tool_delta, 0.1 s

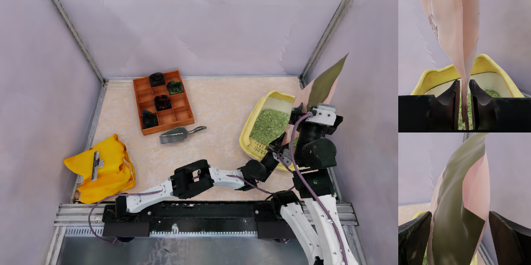R 345 575 415, 34 -22 91, 91 -14 -38, 74. L 315 765 417, 60 -44 67, 80 26 -55, 10. Camera 970, -3 87 50, 100 3 0

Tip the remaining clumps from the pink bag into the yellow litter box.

R506493500505504500459 L527491511501508496490
